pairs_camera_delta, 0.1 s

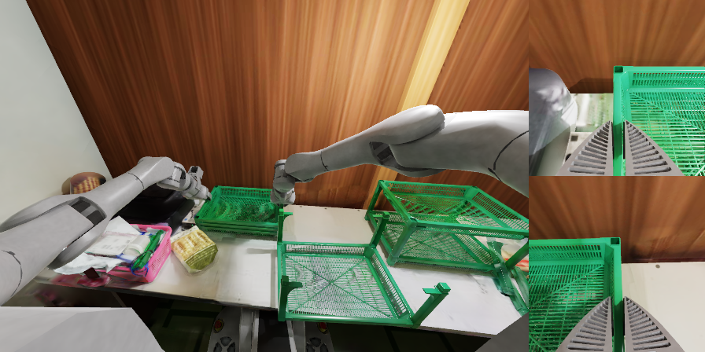R 86 138 884, 6 43 90, 99 5 -9, 15. L -289 116 922, 8 36 93, 99 5 -10, 15. Base. Camera 659, 0 -87 -50

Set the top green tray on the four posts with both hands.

R: position x=+0 y=+0 z=+0 grip=-15 | L: position x=+0 y=+0 z=+0 rotation rx=-0.1 ry=+0.0 rz=+0.0 grip=-15 | base forward=+0 left=+0 turn_left=+0.0
